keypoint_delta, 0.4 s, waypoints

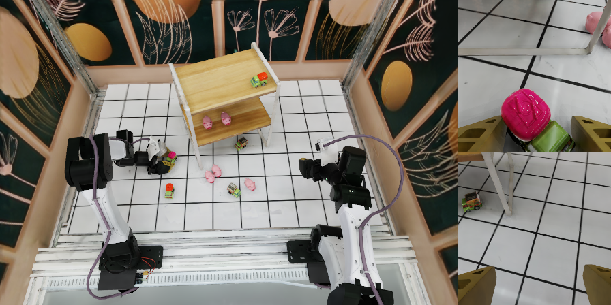R 272 792 445, -24 57 79, 96 0 29, 65. L -228 948 529, 86 46 22, 28 -6 -96, 47. Camera 967, 0 86 51, 100 0 0

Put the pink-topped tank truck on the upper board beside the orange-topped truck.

R500500499496500499505500502 L499502505504504489493498523
